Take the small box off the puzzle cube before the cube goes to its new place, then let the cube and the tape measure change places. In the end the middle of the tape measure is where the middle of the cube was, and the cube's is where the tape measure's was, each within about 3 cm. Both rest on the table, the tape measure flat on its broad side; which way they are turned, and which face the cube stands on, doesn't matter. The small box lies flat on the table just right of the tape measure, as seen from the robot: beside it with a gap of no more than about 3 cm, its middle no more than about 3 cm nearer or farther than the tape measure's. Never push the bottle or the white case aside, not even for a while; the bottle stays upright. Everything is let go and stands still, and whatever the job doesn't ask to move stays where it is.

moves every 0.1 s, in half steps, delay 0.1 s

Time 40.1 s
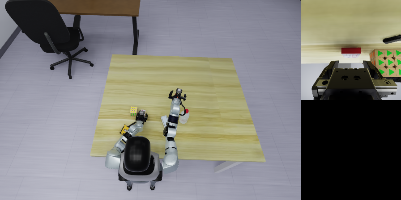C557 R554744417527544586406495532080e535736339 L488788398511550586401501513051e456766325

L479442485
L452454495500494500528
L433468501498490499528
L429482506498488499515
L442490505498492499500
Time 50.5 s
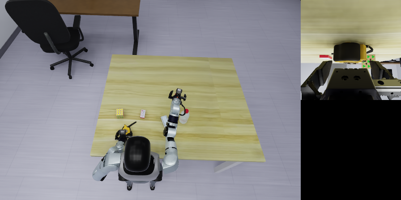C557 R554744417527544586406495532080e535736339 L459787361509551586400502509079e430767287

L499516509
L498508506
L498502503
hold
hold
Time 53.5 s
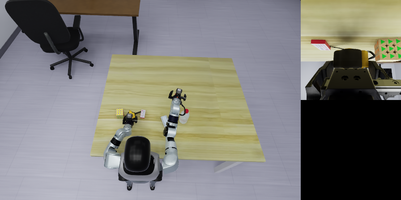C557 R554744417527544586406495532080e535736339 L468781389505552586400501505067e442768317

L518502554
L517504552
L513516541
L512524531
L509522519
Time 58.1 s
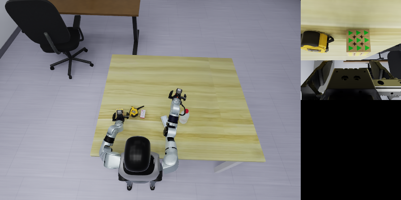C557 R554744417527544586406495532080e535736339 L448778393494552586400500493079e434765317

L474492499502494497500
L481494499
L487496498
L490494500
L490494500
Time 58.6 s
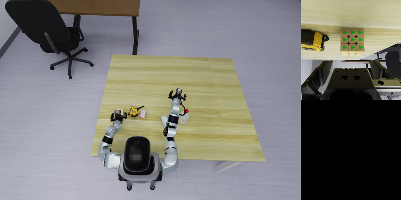C557 R554744417527544586406495532080e535736339 L446777392494551586400501492079e433765316

L490494500
L490494500
L490494500
L490494500
L490494500
L490494500
L493496500
L494498501
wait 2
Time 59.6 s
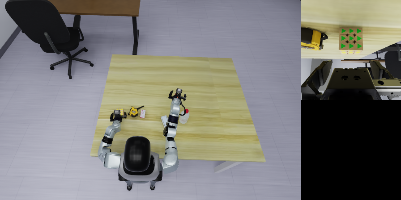C557 R554744417527544586406495532080e535736339 L445777392493551586400502491079e433765316

hold
L498516506
L499532512
L498548516
L500552517
L498546516
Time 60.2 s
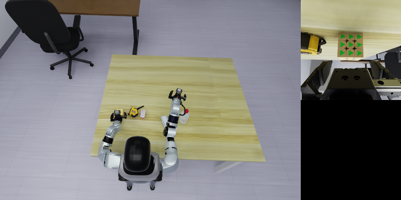C557 R554744417527544586406495532080e535736339 L444782394493551586400503490079e433765315

L499538512
L501526508
L503520507
L502512504
L503506502
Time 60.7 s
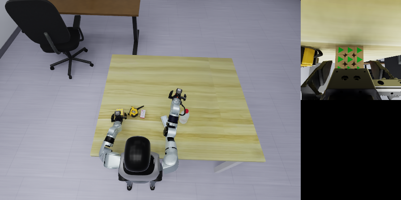C557 R554744417527544586406495532080e535736339 L444788396493551586401503490079e434766315

L504500501500502503460
L504500501500502503460
L504500501500502503460
L503500502500502503460
L503500502500502503460
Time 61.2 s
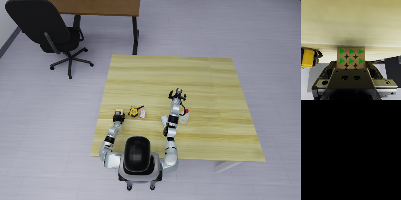C557 R554744417527544586406495532080e535736339 L444789396493551586400502490051e435766315

L502500501499502502460
hold
hold
hold
hold
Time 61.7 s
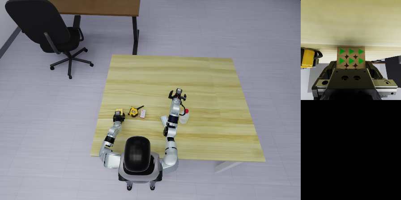C557 R554744417527544586406495532080e535736339 L444789396493551586400502491051e435766315

hold
hold
L503486500
L503474500
L509464484503502500490
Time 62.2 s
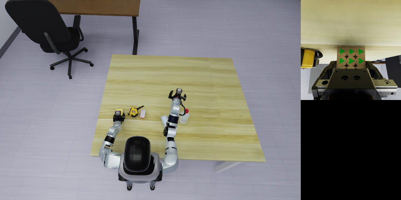C557 R554744417527544586406495532080e535736339 L444788396493552585400501491051e434766315

L513462472504504498490
L520472455504506498490
L524480446503506500490
L527486438503508500490
L529486435504510498490
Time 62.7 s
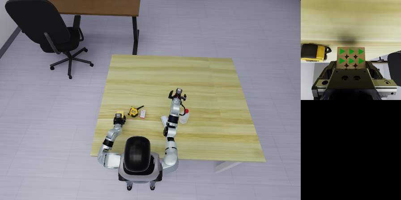C557 R554744417527544586406495532080e535736339 L447784388496552585400500495051e432767310

L530486430504510498490
L534486428504510498490
L537488423503510500490
L539492417503512500490
L534502431503512500490
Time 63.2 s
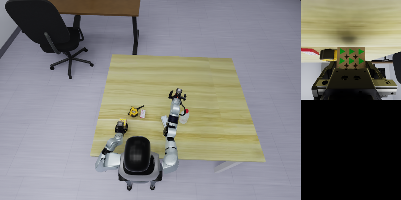C557 R554744417527544586406495532080e535736339 L454783371502552586400501502051e431768298

L524512449504508498490
L516518474504504498490
L511520488
L505518496
L502520494
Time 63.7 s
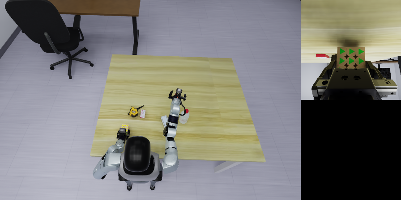C557 R554744417527544586406495532080e535736339 L457786363506550586400501507051e430768289

L501512496
L502506497
L502504497
L501504496
L501504496
L503502495
L502502494
L501502496
L501502496
L501502496
L501502496
L501502496
L501502496
L502502497
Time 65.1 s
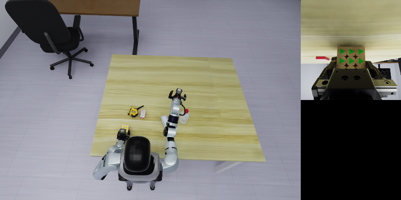C557 R554744417527544586406495532080e535736339 L457788363506551586400501507051e430768288

hold
hold
hold
L501500498500500500529
L501500498500500500529
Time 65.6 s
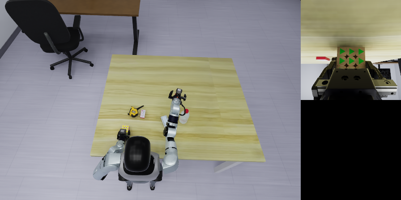C557 R554744417527544586406495532080e535736339 L458788363507551586400501507053e431768288

L501500498500500500524
L500500497500500500505
hold
hold
hold
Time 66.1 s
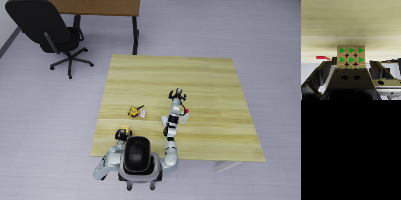C557 R554744417527544586406495532080e535736339 L458788363507550586400501507079e431768288

L501488496
L499474492
L496456485
L496444482
L470440484506502499500
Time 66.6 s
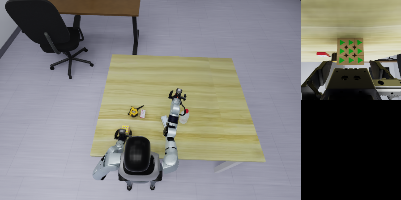C557 R554744417527544586406495532080e535736339 L457783361506550587400501506079e429766287

L446442486513500499500
L417456495521498498500
L408460506531498495500e468430424
L405466513533498499500e479440436
L412468516532498500500
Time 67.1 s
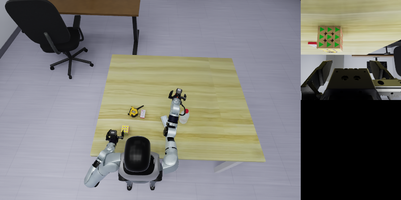C557 R554744417527544586406495532080e535736339 L443775358507542591400502507079e423757276

L432472513524496500500
L443482508518496503500
L467490506509498501500
L479496502
L488500499
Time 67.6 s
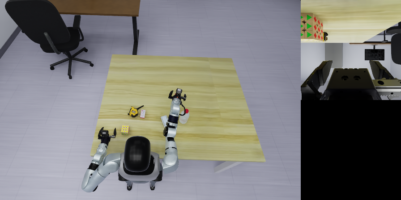C557 R554744417527544586406495532080e535736339 L433771360507528596400502506079e423753271

L490502500
L490502500
L492502501
L493502500
L491502499
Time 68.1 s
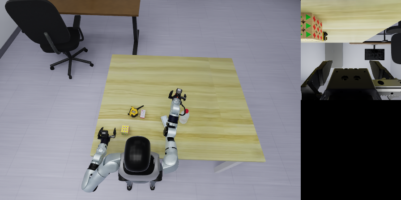C557 R554744417527544586406495532080e535736339 L432770360507528596400502506079e423753271

L491502499
L492502501
L492502501
L493502500
L493502500
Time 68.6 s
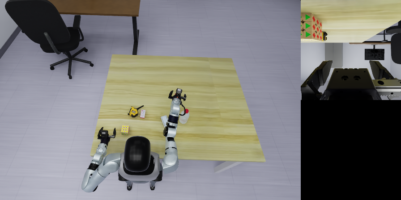C557 R554744417527544586406495532080e535736339 L432770360506528596400501506079e423753271

L493502500
L493502500
L493502500
L493502500
L493502500
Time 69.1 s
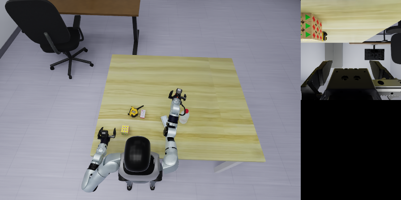C557 R554744417527544586406495532080e535736339 L432770360506528596400501506079e423753271

L493500500
L494500501
L494500501
L496502499
L496502499
L496502499
L496502499
done
